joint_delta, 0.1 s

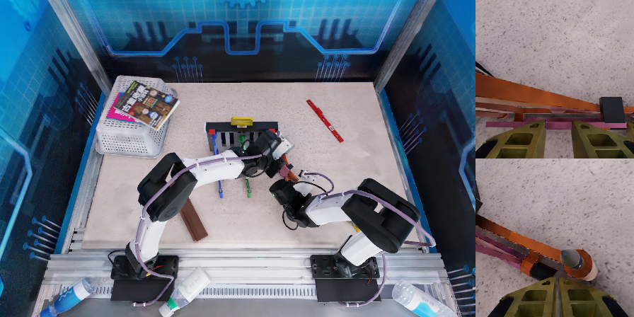R joints 46 90 22 13 39 68, 268 -172 22, 75 -12 -65, -41 -85 -32, 0. L joints -51 118 81 -9 0 1, 339 -118 89, 43 -53 -73, -79 -62 -1, 17. Camera -151 12 970, 49 1 -87, 0 -100 -1

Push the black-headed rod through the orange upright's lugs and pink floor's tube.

R501510512494503505500 L500500500500500500484
